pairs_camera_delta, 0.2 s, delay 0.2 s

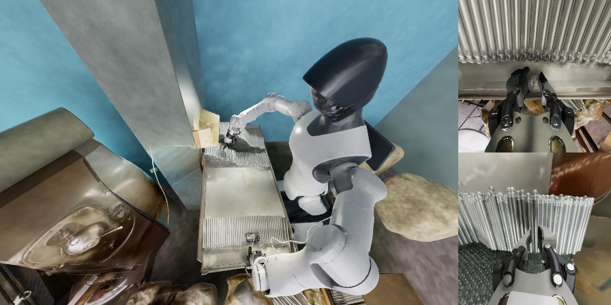R -51 -31 1105, -46 77 45, -85 -24 -46, 12. L 138 548 770, -3 30 95, 100 -7 6, 17. Camera 1009, -1 -64 -77

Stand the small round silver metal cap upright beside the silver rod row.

R: rotation rx=+0.0 ry=+0.0 rz=+0.0 grip=-2 | L: position x=-1 y=+8 z=+15 rotation rx=+0.2 ry=-0.1 rz=+0.2 grip=-16
